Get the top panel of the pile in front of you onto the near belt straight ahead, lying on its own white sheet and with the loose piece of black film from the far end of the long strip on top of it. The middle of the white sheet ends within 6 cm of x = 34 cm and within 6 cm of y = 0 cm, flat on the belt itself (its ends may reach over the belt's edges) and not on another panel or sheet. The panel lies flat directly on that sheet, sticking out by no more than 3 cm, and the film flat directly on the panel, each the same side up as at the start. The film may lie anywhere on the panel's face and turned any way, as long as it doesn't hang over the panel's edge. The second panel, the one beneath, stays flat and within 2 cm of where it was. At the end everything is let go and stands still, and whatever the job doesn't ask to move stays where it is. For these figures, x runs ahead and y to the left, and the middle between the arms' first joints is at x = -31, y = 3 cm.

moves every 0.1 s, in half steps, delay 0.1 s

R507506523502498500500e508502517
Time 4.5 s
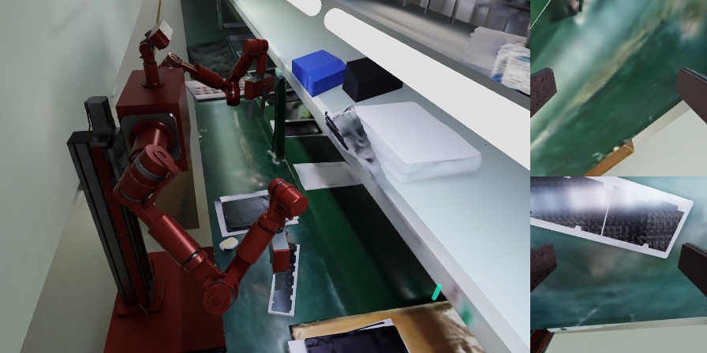C534 R508718433500600499513499401094e477688400 L488687637488599495448490415094e460660665

R518522582504494503500e522508558
R526534643504486503500e536508602
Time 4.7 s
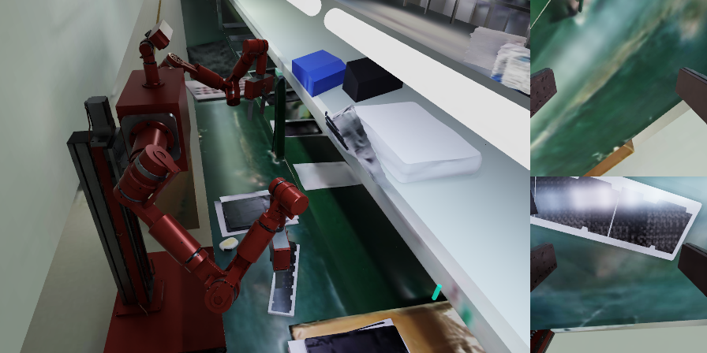C534 R509719438499600500514501401094e478689403 L488687637488599495448490415094e460660664

R525534673502482500500e538502625
R516526656498482498500e529496617
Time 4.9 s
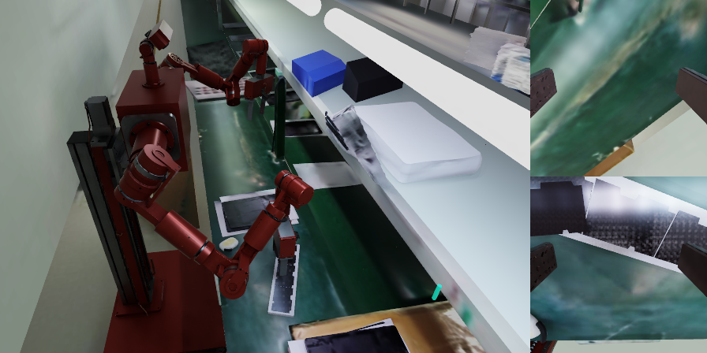C534 R512723455499600502520502402094e481689414 L488687637488599495448490415094e460660664

R507516602496488497500e515494577
R500506540e506496531
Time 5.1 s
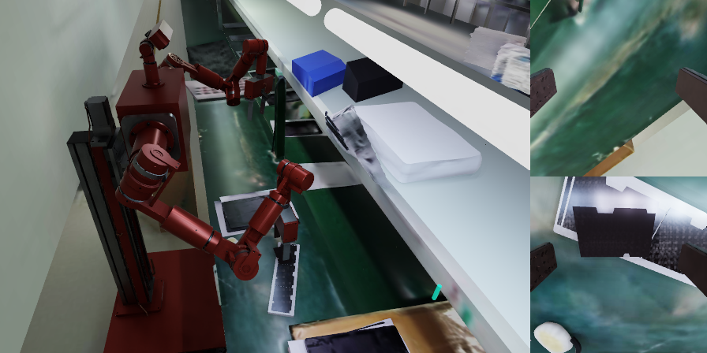C534 R513725471500600501526501404094e484689425 L488687637488599495448490415094e460660664

R499502504
R499502496
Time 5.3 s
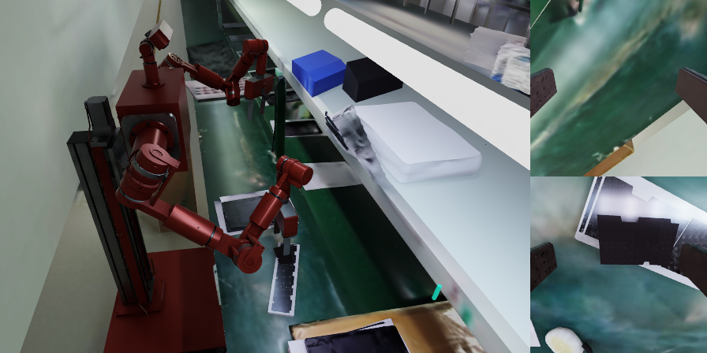C534 R513726474500600501528501404094e485689428 L488687637488599495448490415094e460660664

hold
hold
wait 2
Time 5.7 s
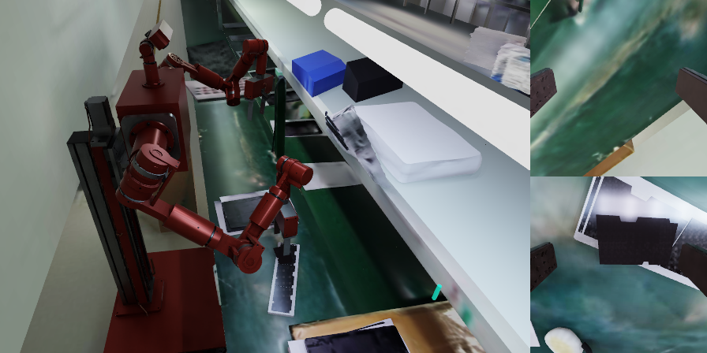C534 R513726474500600501527501404094e485689428 L488687637488599495448490415094e460660664

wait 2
R503516492e494506489
R507546477500502500500e478518471
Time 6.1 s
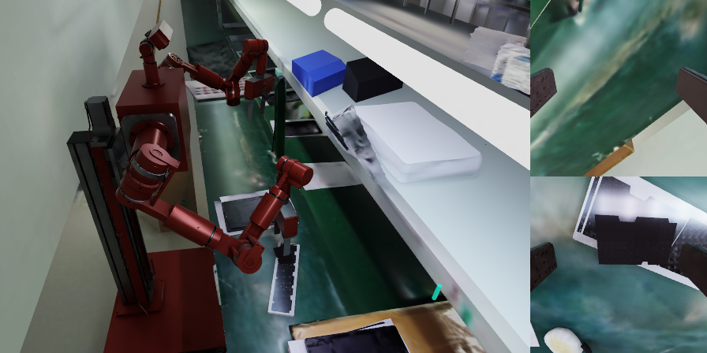C534 R514726473500600500527500404094e484689428 L488687637488599495448490415094e460660664

R506552471e474522468
R503528482e485512482
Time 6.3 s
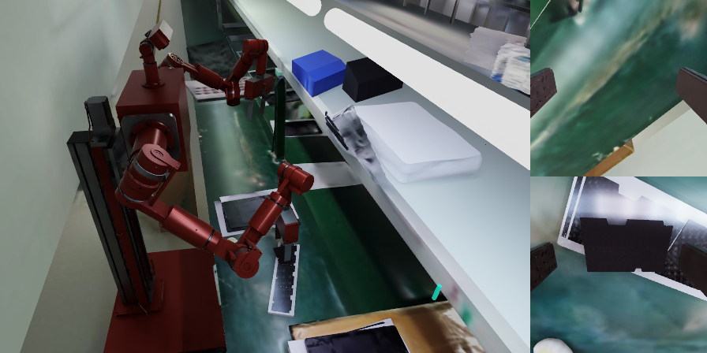C534 R514731471500600501526500403094e483690425 L488687637488599495448490415094e460660664

R499506496
hold
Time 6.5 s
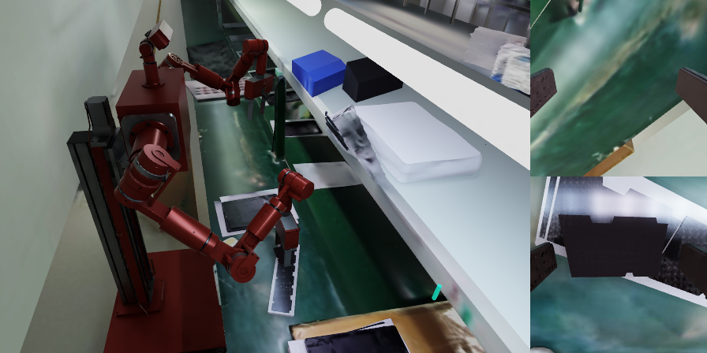C534 R514734469500600500525500403094e481692423 L488687637488599495448490415094e460660664

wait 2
R501506504500500500493
R503512507500500500493
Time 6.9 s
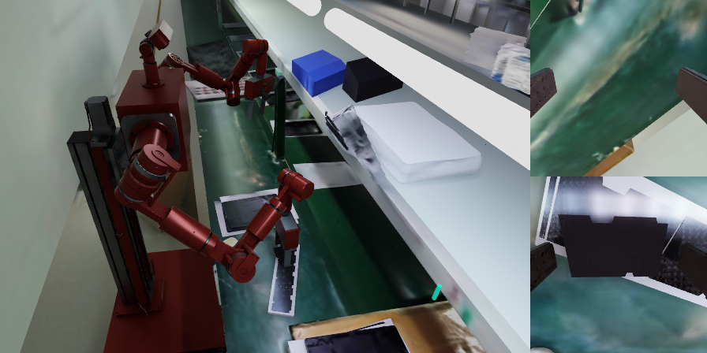C534 R514734469500600500525500403093e481692423 L488687637488599495448490415094e460660664

R501508504
R500504502
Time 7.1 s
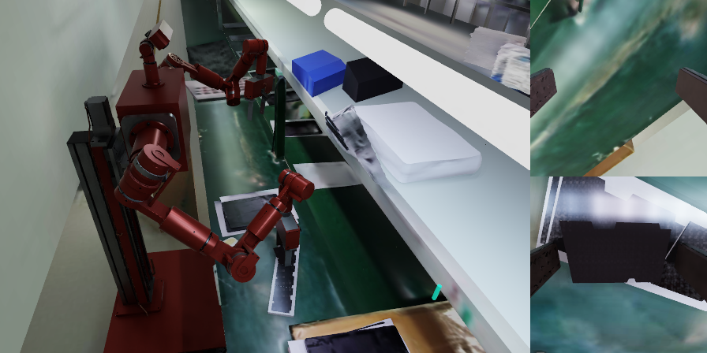C534 R515735469500600500525500403089e481692424 L488687637488599495448490415094e460660664

R500504500
R500504500500498500484
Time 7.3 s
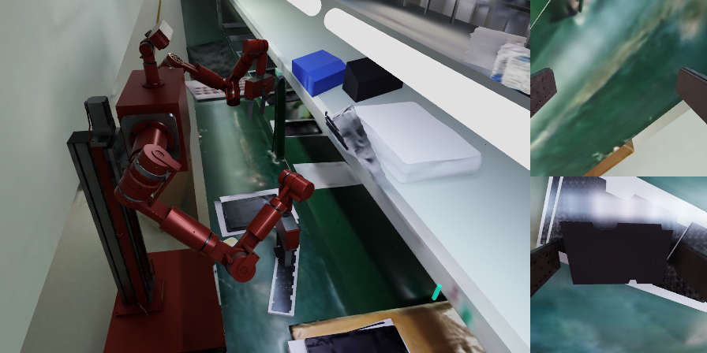C534 R515735470500600500525500403089e481692424 L488687637488599495448490415094e460660664

R500502500500498500484
R500500500500500500493
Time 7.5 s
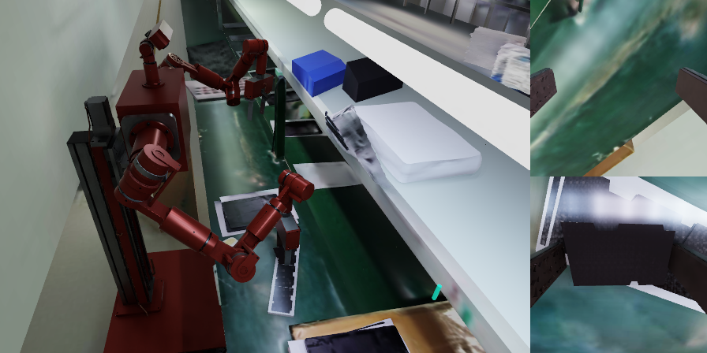C534 R515735470500600500526500403078e481692424 L488687637488599495448490415094e460660664

hold
hold
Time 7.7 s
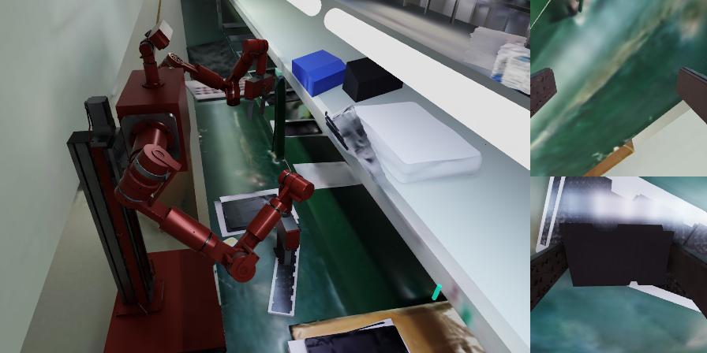C534 R515735470500600500526500403076e481692424 L488687637488599495448490415094e460660664

hold
R500492500500500500506
R500482500
R500476500
R502472500
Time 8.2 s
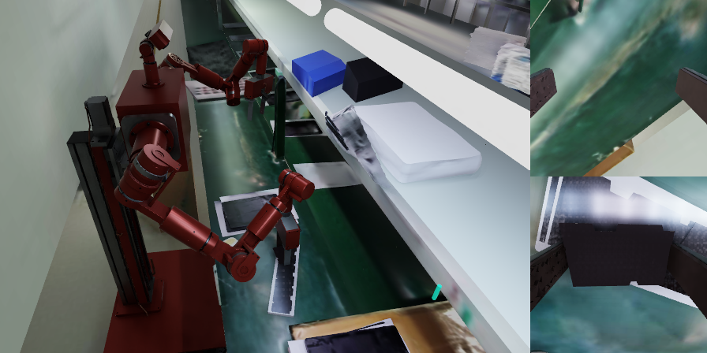C534 R515734469500600500526500403076e481691424 L488687637488599495448490415094e460660664

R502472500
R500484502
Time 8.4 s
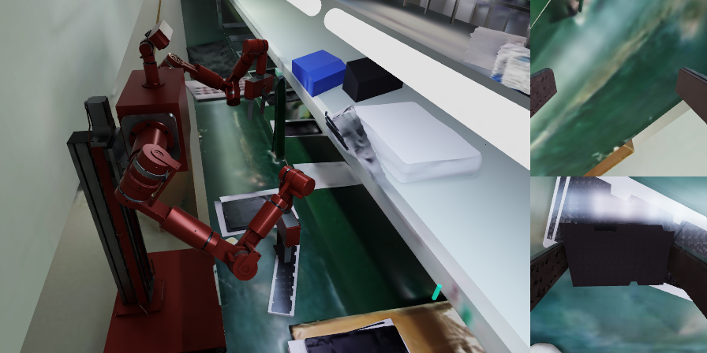C534 R515731469500600500526500403075e483690424 L488687637488599495448490415094e460660664

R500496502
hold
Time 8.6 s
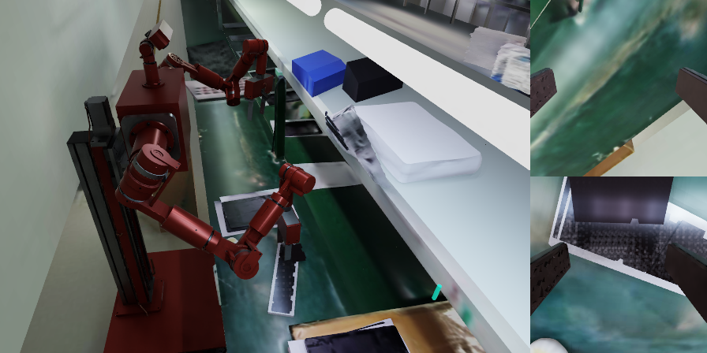C534 R515729469500600500526500403073e483690425 L488687637488599495448490415094e460660664

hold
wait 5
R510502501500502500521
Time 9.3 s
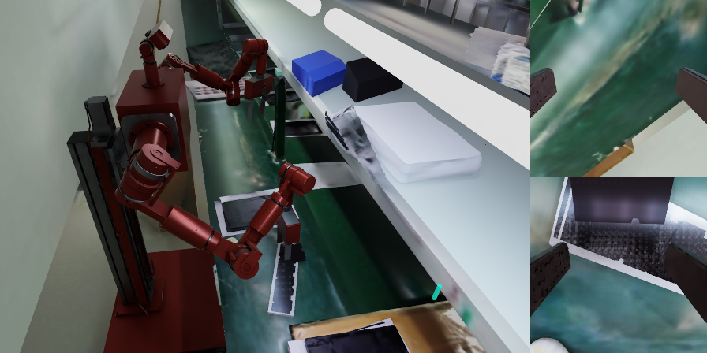C534 R515729470500600500526500403073e483690425 L488687637488599495448490415094e460660664

R518504503500504500521
R518504503500504500508
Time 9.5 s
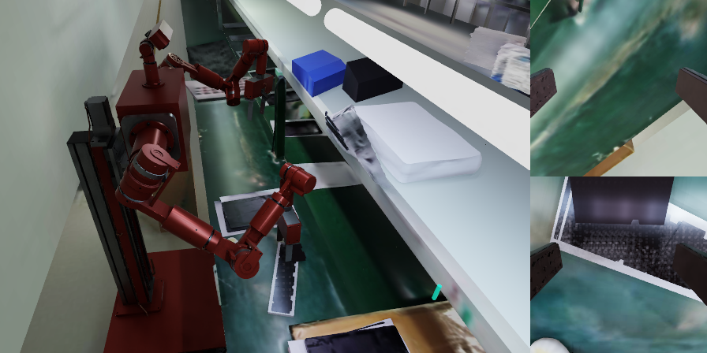C534 R516729470499600500525500403090e484689425 L488687637488599495448490415094e460660664

R518504503
R516504502
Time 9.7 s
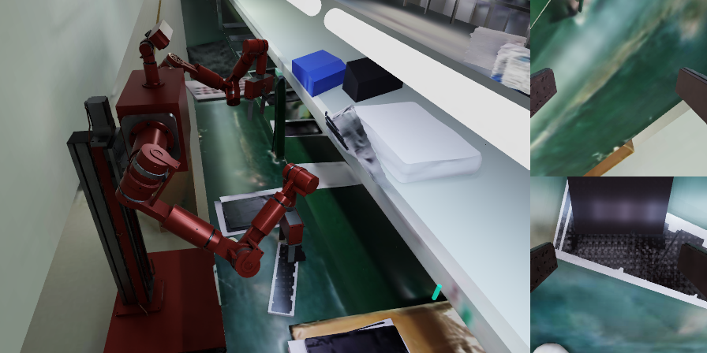C534 R518730470499600500524500403093e484689425 L488687637488599495448490415094e460660664

R514502502500502500500
R512502504
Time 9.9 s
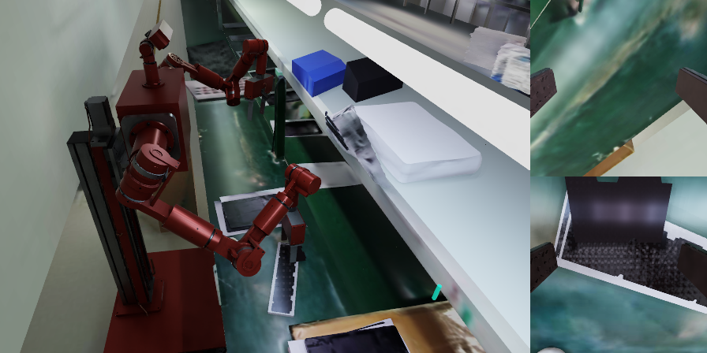C534 R519730470499600500523500403093e485688426 L488687637488599495448490415094e460660664

R512504504
R510504501
